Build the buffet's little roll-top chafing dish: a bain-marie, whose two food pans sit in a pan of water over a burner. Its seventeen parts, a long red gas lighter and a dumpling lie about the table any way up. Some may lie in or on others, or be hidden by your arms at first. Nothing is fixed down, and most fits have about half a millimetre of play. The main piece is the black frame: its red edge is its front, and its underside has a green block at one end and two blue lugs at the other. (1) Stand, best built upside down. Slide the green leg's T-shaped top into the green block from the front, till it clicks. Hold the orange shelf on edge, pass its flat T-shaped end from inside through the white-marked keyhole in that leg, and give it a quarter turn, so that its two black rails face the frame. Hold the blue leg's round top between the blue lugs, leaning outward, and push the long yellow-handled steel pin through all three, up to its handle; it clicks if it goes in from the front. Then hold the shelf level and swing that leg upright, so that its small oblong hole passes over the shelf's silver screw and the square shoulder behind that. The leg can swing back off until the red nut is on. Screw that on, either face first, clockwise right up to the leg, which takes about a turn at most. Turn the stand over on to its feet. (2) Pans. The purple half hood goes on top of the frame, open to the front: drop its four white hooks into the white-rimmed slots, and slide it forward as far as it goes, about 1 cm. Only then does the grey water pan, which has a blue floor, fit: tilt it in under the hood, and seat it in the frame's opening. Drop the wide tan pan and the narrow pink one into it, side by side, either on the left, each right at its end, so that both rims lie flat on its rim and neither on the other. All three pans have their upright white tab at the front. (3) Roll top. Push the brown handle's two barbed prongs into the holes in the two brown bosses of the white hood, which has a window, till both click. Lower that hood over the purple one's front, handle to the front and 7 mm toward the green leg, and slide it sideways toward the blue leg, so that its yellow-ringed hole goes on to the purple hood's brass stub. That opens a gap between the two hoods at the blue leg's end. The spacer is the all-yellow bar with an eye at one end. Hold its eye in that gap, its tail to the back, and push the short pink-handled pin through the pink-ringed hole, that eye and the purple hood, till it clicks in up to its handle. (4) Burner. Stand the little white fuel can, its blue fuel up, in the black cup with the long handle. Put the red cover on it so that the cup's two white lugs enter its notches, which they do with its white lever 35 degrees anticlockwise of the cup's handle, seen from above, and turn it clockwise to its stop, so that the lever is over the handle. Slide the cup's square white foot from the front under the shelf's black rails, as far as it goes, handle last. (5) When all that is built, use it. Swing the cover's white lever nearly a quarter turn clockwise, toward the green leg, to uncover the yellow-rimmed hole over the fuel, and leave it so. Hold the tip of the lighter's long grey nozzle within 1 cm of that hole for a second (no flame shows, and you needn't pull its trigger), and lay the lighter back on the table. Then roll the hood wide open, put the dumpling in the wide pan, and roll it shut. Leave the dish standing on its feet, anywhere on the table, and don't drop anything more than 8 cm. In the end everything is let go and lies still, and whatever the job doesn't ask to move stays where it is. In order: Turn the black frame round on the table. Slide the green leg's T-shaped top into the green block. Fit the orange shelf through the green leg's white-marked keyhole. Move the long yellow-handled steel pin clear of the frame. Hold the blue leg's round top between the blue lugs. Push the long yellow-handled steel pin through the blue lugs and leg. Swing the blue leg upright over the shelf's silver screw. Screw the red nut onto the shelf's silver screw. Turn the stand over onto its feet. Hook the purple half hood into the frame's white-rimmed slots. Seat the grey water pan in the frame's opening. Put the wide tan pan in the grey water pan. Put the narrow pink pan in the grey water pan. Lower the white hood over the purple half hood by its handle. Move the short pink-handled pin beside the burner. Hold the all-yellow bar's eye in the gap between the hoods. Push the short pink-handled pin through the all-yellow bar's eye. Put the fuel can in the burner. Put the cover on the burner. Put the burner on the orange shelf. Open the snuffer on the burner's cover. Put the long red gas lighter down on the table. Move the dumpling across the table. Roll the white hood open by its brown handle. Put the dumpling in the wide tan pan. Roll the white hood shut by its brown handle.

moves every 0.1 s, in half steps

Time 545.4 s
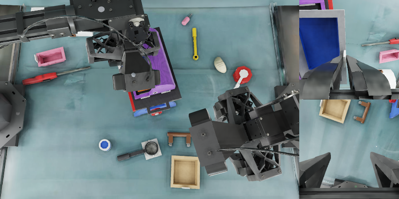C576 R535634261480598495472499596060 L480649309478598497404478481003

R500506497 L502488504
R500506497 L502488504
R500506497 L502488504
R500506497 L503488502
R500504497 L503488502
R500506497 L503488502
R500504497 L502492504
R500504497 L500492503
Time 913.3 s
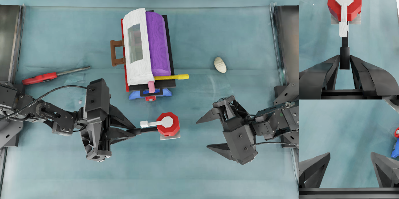C576 R531669269430571491462474589061 L489654270581557491507475403014

R501514576497510525500 L499430553491496484490
R503512556497506518500 L497454542492496490490
R501512554497508515500 L488464548496494492490
R501514562496508517500 L481472555496492495490
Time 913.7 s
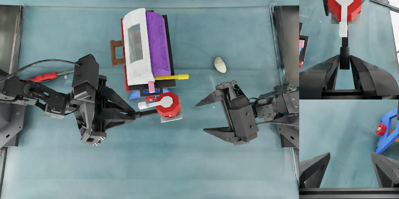C576 R530670281421561494470471591061 L489644278587549492507471405014

R501518579493512517500 L475466570496490492490
R504518557495508511500 L479480554498492496490
R504520554493508510500 L477492554500488497490
R501520557489508512500 L470500560498484499490
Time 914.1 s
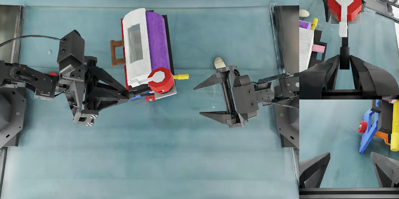C576 R529670292415552497478471593061 L485639288589545497513469406014

R501522576487512515500 L463500577498478499490
R503518556489510509500 L473502559497484500490
R500518549486506510500 L471508555497482500490
R497518549484504513500 L464514558496480502490
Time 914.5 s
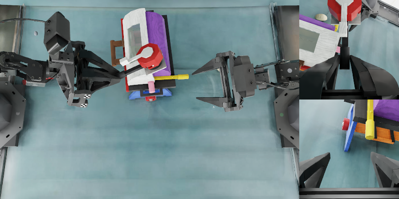C576 R528672303411545498486476596061 L480638299590544507523469408014

R493514569481508516500 L458514573494474501490
R492508553485506514500 L469514559496478502490
R490508546485502514500 L465516556496478502490
R486508549483498517500 L460520557495474504490
